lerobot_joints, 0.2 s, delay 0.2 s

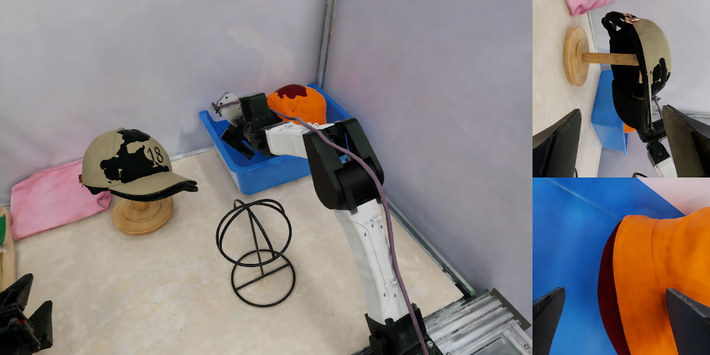R joints 4 133 102 3 12 -37, 644 -321 112, 87 -15 -47, 19 -78 59, 88. L joints -7 61 7 45 -2 -91, 324 239 163, 99 -8 -15, 15 -1 99, 69. Camera -114 -7 736, 65 -30 -70, -42 -91 -1
{"right_j1.pos": 3.9, "right_j2.pos": 132.9, "right_j3.pos": 101.7, "right_j4.pos": 3.3, "right_j5.pos": 11.8, "right_j6.pos": -36.6, "right_grip.pos": 98, "left_j1.pos": -6.8, "left_j2.pos": 61.1, "left_j3.pos": 7.1, "left_j4.pos": 45.4, "left_j5.pos": -1.8, "left_j6.pos": -90.9, "left_grip.pos": 77}

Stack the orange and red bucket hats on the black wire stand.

{"right_j1.pos": 3.3, "right_j2.pos": 133.5, "right_j3.pos": 101.3, "right_j4.pos": 2.9, "right_j5.pos": 13.1, "right_j6.pos": -40.2, "right_grip.pos": 100, "left_j1.pos": -6.8, "left_j2.pos": 61.1, "left_j3.pos": 7.1, "left_j4.pos": 45.4, "left_j5.pos": -1.8, "left_j6.pos": -90.9, "left_grip.pos": 77}
